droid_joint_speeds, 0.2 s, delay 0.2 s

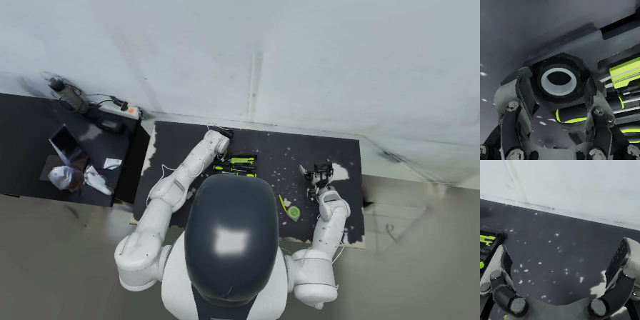R joints -100 -75 114 -113 -62 -31 29, 451 -340 212, 93 27 -27, 27 -96 -3, 120. L joints 34 -86 -40 -47 52 6 -75, 514 104 36, 11 -2 -99, -41 -91 -3, 60. Camera 67 -24 1252, 33 2 -94, 8 -100 1

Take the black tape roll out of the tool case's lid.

[0.00, 0.00, 0.00, 0.00, 0.00, 0.00, 0.00, 0.00, -0.01, -0.03, 0.00, 0.06, 0.00, -0.02, 0.04, 0.51]
